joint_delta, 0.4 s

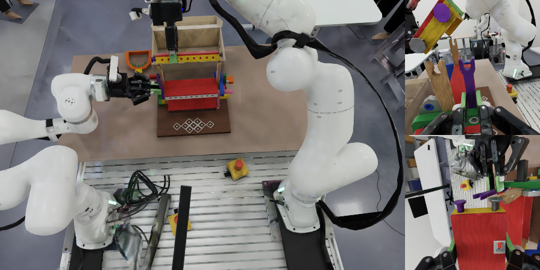R joints 13 43 49 -48 4 59 -27, 376 40 331, -64 1 -77, 77 0 -64, 73. L joints -88 -82 84 -166 1 164 88, 345 113 221, -1 -99 -15, -100 1 -1, 15. Camera -193 -21 939, 43 -2 -90, -7 -100 -1

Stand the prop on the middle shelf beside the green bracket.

R500500500500500500500459 L500503505499500502505485
